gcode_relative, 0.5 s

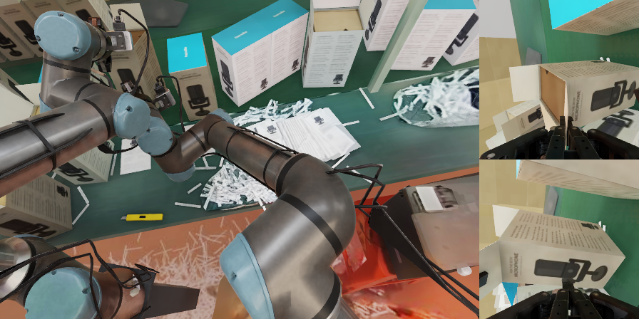R 549 469 171, 69 62 -38, -28 -25 -93, 1. L 603 511 288, 65 40 -64, -67 -9 -74, 3. Camera 77 2 749, 44 16 -88, 18 -98 -9

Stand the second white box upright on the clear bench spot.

T1 G91 G1 X42.0 Y24.2 Z-0.2 A0.0 B0.0 C0.0 S1.3
T2 G91 G1 X-3.9 Y-4.9 Z4.5 A0.0 B0.0 C0.5 S0.0
